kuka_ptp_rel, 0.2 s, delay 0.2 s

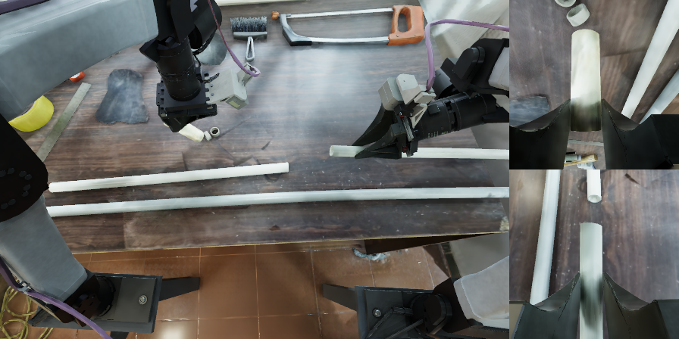R joints -4 111 72 -74 -61 -113, 290 -188 80, -13 89 -44, 99 11 -5, 21. L joints -25 118 101 -77 0 55, 337 176 91, -6 3 -100, -98 -18 6, 28. Camera 59 -8 540, 37 5 -93, 5 -100 -3

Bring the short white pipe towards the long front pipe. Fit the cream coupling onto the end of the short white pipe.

R: PTP_REL {A1 -0.03, A2 0.30, A3 0.11, A4 -0.35, A5 -0.04, A6 -0.30}
R: GRIP(0.0)
L: PTP_REL {A1 0.05, A2 -0.12, A3 -0.17, A4 0.08, A5 0.24, A6 0.08}
L: GRIP(0.0)
